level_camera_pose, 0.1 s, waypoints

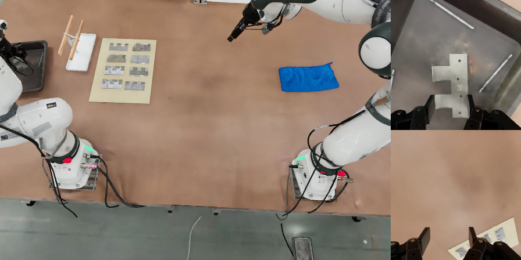R 178 831 786, -45 89 1, -45 -22 -87, 62. L -850 1001 749, 1 100 0, 79 -1 61, 51. Camera 1067, 2 93 37, 100 -2 0
R545708447455589501455478413062 L288750437501600500579499561051

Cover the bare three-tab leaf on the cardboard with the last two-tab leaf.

R545708447454589501455477414063 L289746436500600500579500561032
